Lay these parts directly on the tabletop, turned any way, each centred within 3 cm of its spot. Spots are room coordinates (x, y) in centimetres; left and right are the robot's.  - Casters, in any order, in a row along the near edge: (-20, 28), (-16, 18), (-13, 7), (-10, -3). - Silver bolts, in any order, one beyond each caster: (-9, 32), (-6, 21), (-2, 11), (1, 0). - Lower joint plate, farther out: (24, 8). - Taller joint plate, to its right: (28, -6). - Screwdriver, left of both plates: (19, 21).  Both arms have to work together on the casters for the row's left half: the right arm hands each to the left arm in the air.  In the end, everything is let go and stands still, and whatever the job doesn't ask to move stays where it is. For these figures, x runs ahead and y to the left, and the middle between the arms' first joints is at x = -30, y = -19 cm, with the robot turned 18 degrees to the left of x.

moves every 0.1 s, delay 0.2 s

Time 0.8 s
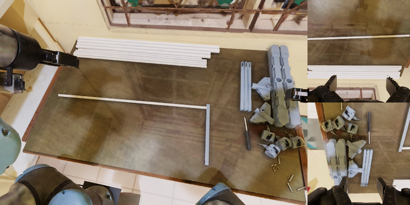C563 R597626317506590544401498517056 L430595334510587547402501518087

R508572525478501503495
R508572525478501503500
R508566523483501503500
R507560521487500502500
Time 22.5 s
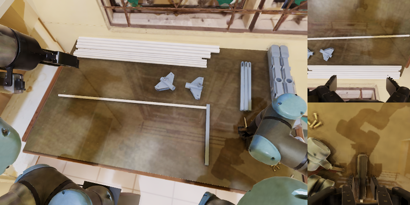C563 R584697306500600501400500508034 L430595334510587547402501518087

R499502499
hold
hold
hold
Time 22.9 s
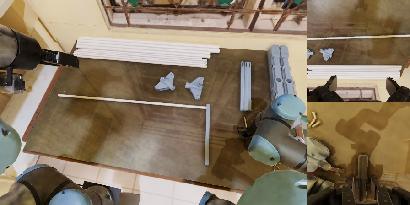C563 R584698306500600501400500508034 L430595334510587547402501518087

R499500500500499500466
R500500500500499500466
R500500500500499500467
R500500500500500500482
R500500500500500500486
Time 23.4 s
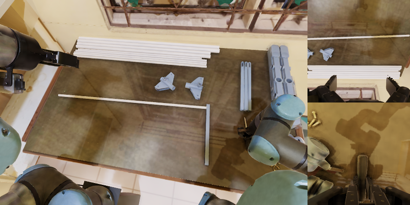C563 R584698306500600500400500507016 L430595334510587547402501518087

R500500500500500500486
R500494500500500500486
R500488500
R500472501
R499461501
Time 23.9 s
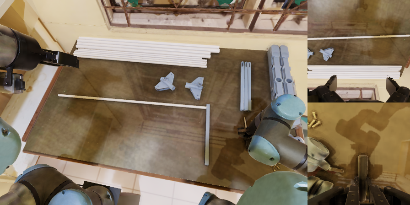C563 R584698306499600500400499507014 L430595334510587547402501518087

R485455511
R471458519
R453470531
R444479535
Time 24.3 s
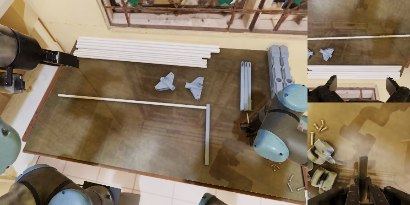C563 R581684308499600500400499507014 L430595334510587547402501518087

R437491539
R436496539
R436500539
R436500540
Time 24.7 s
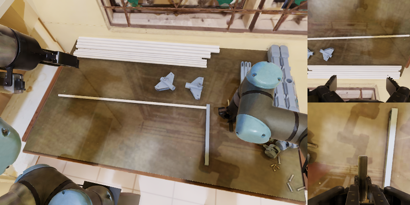C563 R560677321499600501400499507014 L430595334510587547402501518087

R437500539
R436500540
R436500539
R436500540
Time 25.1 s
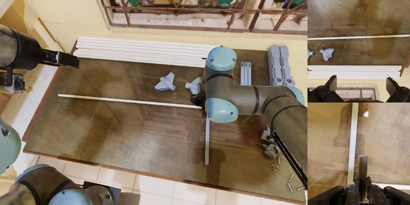C563 R536677335499600501400499507014 L430595334510587547402501518087

R436501539
R436501539
R436501539
R436500540
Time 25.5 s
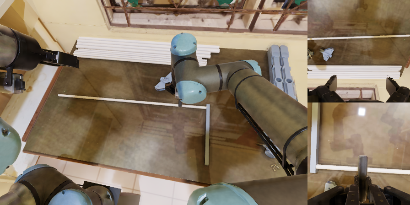C563 R512677349499600501400499507014 L430595334510587547402501518087

R436502540
R436503539
R438512538
R439518538
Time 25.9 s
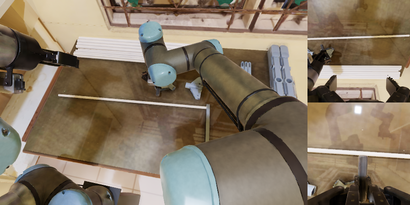C563 R487677364499600501400499507014 L430595334510587547402501518087

R453531529
R467538520
R486537509
R494530504
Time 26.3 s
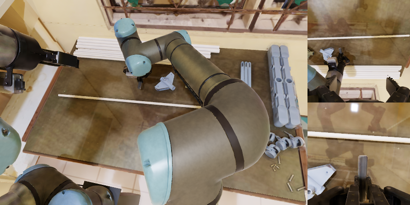C563 R467685376499600500400499507014 L430595334510587547402501518087

R500520500
R500516499
R500509500
R501507500
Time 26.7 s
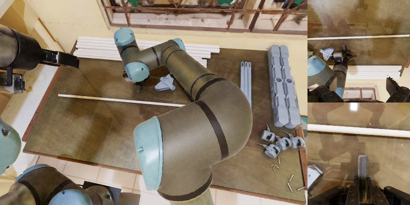C563 R464695377499600501400499507014 L430595334510587547402501518087

R501504500
R501503500
R501502500
hold
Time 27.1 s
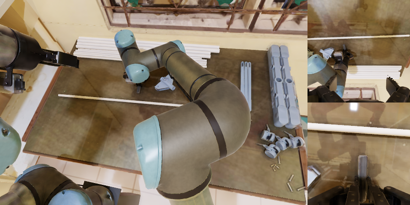C563 R464696377499600501400499507014 L430595334510587547402501518087

hold
R500500500500500500514
R500500500500500500511
R500500500500500500511
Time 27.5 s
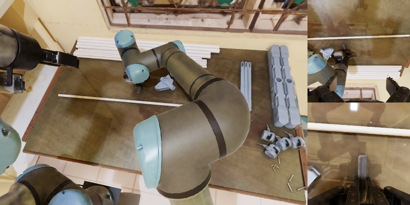C563 R464697377500600500400500507014 L430595334510587547402501518087

hold
hold
hold
hold
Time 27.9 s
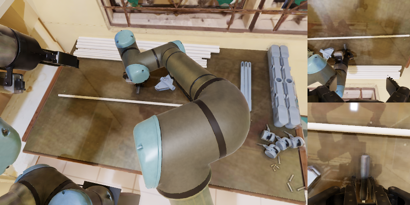C563 R464697377500600500400500507025 L430595334510587547402501518087

R500492500
R500484500
R505467498
R509455497
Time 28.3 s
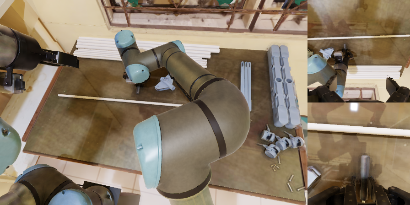C563 R464696377500600500400500507025 L430595334510587547402501518087

R530456487500501499500
R548465478500502499500
R565478471500503498500
R567486470500503498500
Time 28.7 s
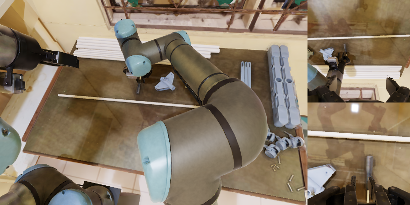C563 R468684376500600500400500508025 L430595334510587547402501518087

R569494468500503497500
R569496468500503498500
R570497468500504497500
R570498469500504497500
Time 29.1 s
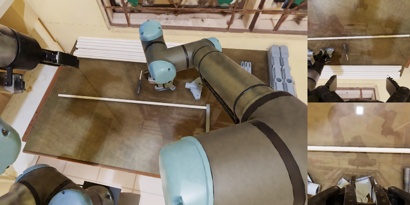C563 R496679363503600499401503512025 L430595334510587547402501518087

R570498469500504497500
R570498469500504497500
R570498468499504497500
R570499468499504497500
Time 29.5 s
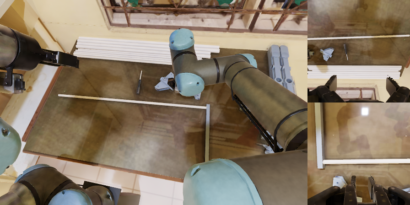C563 R519679353507600499402507516025 L430595334510587547402501518087

R570499468500504497500
R570499469500504497500
R570498469500504497500
R570499468500504497500
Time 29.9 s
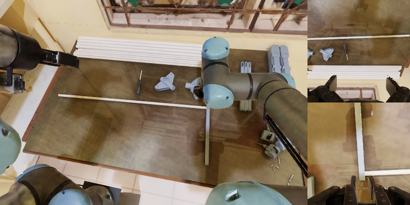C563 R549679340511599497403511522025 L430595334510587547402501518087

R570499468500504497500
R570499468500503497500
R570501468500503498500
R569504468500502498500
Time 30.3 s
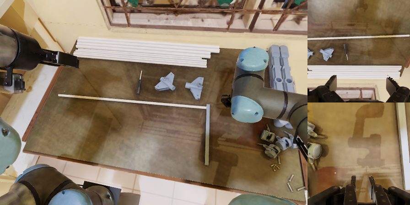C563 R575679329514599496405515527025 L430595334510587547402501518087

R561510472
R553515476
R533518485
R517519492
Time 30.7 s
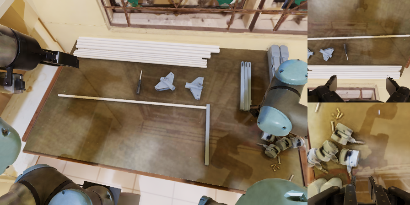C563 R599682318516599495406517529025 L430595334510587547402501518087

R504512498
R501505499
hold
hold
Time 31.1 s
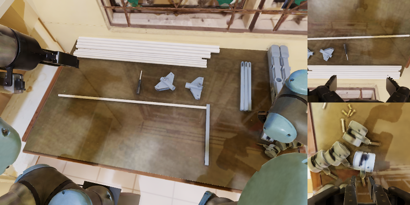C563 R606687315516599495406517529025 L430595334510587547402501518087

hold
R499503500501500503500
R500507500502500507500
R500513501504500512500
R500516501504499515500
R500517501503499510500
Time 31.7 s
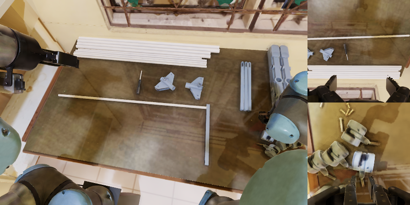C563 R606689315511599497405511529025 L430595334510587547402501518087

R500516500501499504500
R500512500
R500510499
R500506500
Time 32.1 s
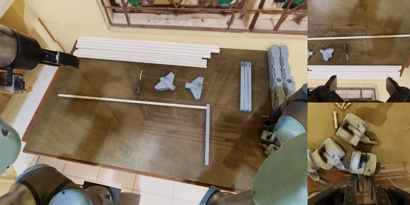C563 R606695315500600500404500528025 L430595334510587547402501518087

R501505500
R501502500
hold
hold
